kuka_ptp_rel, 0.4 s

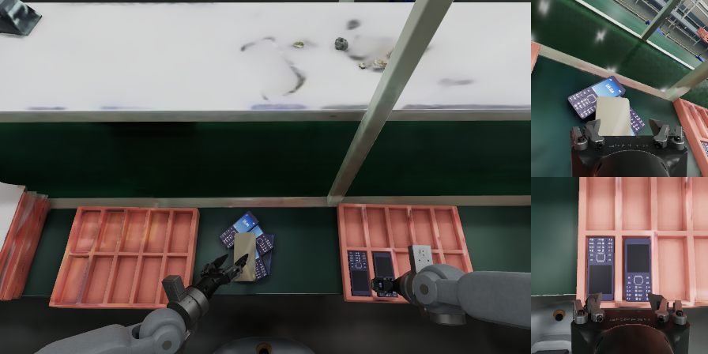R joints -106 -49 20 130 143 -3 20, 299 -336 109, 19 -1 -98, -4 -100 0, 70. L joints 47 -22 47 -126 -91 -18 -28, 384 82 99, 70 -47 -53, -13 -82 56, 76. Camera 155 3 1024, 47 -1 -88, -1 -100 1

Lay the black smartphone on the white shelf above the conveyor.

R: GRIP(70.6)
L: PTP_REL {A1 -13.70, A2 -6.62, A3 17.77, A4 -0.31, A5 2.50, A6 -2.83, A7 -16.61}
L: GRIP(76.3)
